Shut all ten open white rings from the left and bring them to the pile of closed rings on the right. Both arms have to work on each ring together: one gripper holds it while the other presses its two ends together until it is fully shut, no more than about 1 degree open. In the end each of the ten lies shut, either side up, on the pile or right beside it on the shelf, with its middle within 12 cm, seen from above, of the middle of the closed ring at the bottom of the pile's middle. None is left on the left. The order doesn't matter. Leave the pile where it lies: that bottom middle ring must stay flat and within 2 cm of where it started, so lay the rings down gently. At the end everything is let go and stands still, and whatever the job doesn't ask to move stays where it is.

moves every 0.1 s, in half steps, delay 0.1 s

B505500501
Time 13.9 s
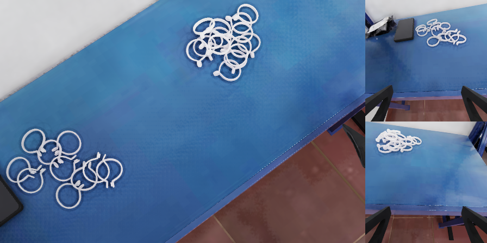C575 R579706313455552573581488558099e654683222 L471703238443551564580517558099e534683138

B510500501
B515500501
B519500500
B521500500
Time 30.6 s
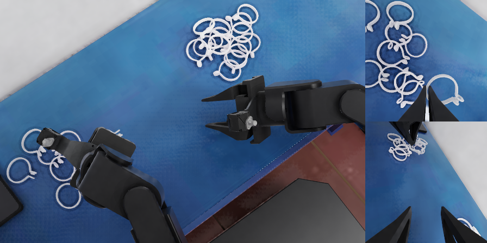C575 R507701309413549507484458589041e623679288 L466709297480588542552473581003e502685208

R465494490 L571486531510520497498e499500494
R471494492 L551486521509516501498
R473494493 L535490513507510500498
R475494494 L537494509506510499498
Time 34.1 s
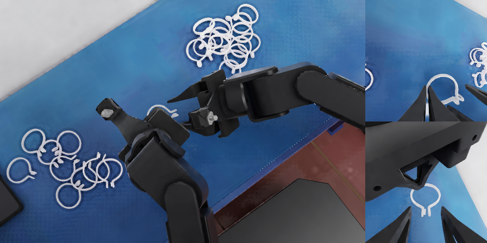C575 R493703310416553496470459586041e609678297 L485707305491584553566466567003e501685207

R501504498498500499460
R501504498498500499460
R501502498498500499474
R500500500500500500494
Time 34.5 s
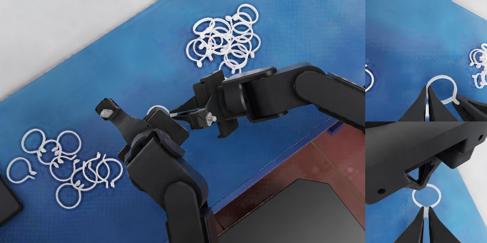C575 R493704309416554495469459586003e608678297 L484707305490584553566466567003e501685207

hold
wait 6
R500502503 L503502500500500500514
L503500500500500500513
R502506504 L498492496500500500510
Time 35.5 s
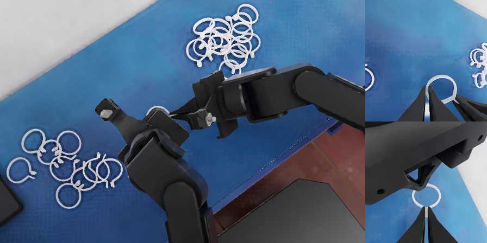C575 R493703310416554496470459586003e608678297 L485707305491585552566466567014e501685207

R505514506 L494482491
R529516525497504500498 L463480486
R552516544496506499498 L431486483
R557518545498506496498 L429494482
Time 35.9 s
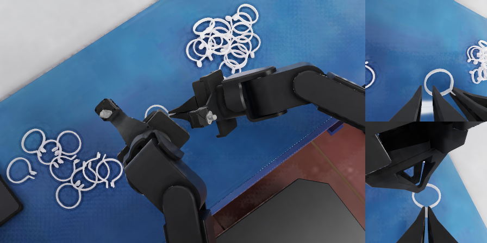C575 R494703312414551495472460587003e610678297 L483705303494585552567465565014e497684206

R565522553493516495498 L422492489499506509500e433482484
R563518547483520500498 L430498495497520508500e418474484
R559520541484520501498 L419502490494516513500
R568522553486522500498 L426512490491518509507
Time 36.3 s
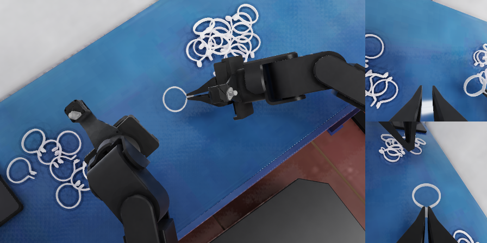C575 R503704320413550501482467593003e617677296 L470703301495585553575468558014e486680202

R570520554483524500498 L431516490493524507507
R565524551487522498498 L423514487491516509500
R567528550484522498498 L414514486490514510500
R568524553481524499498 L424512493491522509500
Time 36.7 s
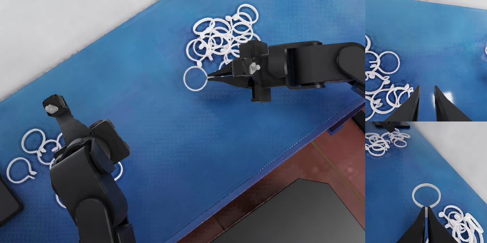C575 R511705329412546507496478598003e623677294 L462704301502586550586473543020e474675200

R566526552485522497498 L425512491491516509500
R568528553487522498498 L419514490491516509500e432454499
R570528554483524500498 L430518492491524506500e433450502
R565528546484522498498 L423518487490518510500
